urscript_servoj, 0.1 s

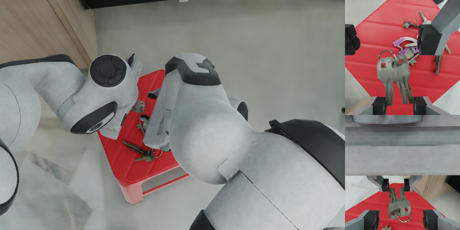R joints 49 40 -15 -125 137 137 -111, 452 78 135, 33 69 -64, 90 -43 0, 48. L joints 27 43 -31 -130 62 157 104, 471 138 118, 0 0 -100, -90 43 0, 28. Camera 210 48 1157, 20 -3 -98, -13 -99 0
servoj([0.8515, 0.6955, -0.2669, -2.1848, 2.3850, 2.3962, -1.9411]) # right
rq_move(97) # right
servoj([0.4700, 0.7560, -0.5388, -2.2617, 1.0861, 2.7356, 1.8065]) # left
rq_move(164) # left

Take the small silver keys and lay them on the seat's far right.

servoj([0.8503, 0.7011, -0.2659, -2.1817, 2.3848, 2.3945, -1.9384]) # right
rq_move(93) # right
servoj([0.4700, 0.7578, -0.5388, -2.2604, 1.0861, 2.7356, 1.8065]) # left
rq_move(186) # left
